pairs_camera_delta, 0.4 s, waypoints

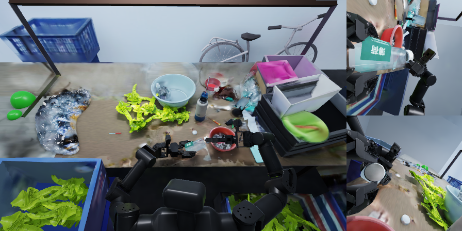R 217 160 1118, -96 5 28, 28 17 94, 45. L 139 219 1147, 99 -4 15, 14 61 -78, 55. Camera 1105, 1 -64 -77

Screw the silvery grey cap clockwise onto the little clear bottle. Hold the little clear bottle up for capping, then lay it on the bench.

R: position x=-4 y=+2 z=-1 rotation rx=-10.8 ry=+6.3 rz=+1.6 grip=-45 | L: position x=+0 y=-3 z=-2 rotation rx=+8.3 ry=-4.8 rz=-1.9 grip=-41
